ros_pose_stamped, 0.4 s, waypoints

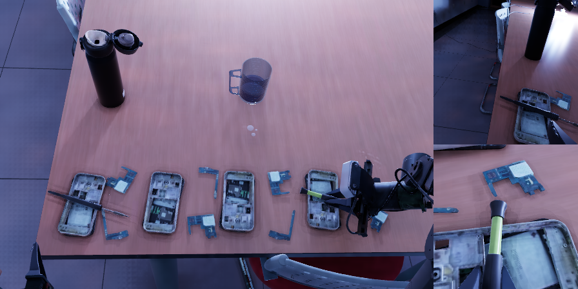R 345 -340 25, 28 74 -61, 93 -36 0, 14. L 239 295 136, 99 -3 -13, -2 -100 8, 88. Camera 1 4 868, 51 -10 -86, -10 -99 6
right_pose: {position: {x: 0.3445, y: -0.3404, z: 0.0252}, orientation: {x: -0.740, y: -0.507, z: -0.364, w: 0.251}}
right_gripper: {position: 0.0138}
left_pose: {position: {x: 0.2393, y: 0.2952, z: 0.1361}, orientation: {x: 0.753, y: 0.020, z: 0.657, w: 0.036}}
left_gripper: {position: 0.0884}

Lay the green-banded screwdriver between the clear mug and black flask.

right_pose: {position: {x: 0.3453, y: -0.3401, z: 0.0590}, orientation: {x: -0.738, y: -0.508, z: -0.367, w: 0.251}}
right_gripper: {position: 0.0000}
left_pose: {position: {x: 0.2393, y: 0.2952, z: 0.1362}, orientation: {x: 0.753, y: 0.020, z: 0.657, w: 0.036}}
